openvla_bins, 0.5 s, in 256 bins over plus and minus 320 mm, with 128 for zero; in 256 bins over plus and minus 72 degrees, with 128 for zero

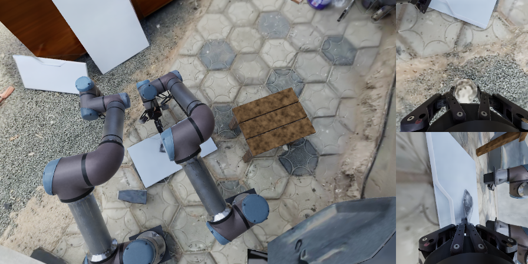R -200 23 1359, 29 91 28, 17 24 -96, 2. L -519 -118 1375, 0 32 95, -65 72 -25, 59. Camera 1343, 0 -32 -95

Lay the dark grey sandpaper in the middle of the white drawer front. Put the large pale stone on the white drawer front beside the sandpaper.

128 128 128 128 128 128 86 130 131 127 128 128 128 54
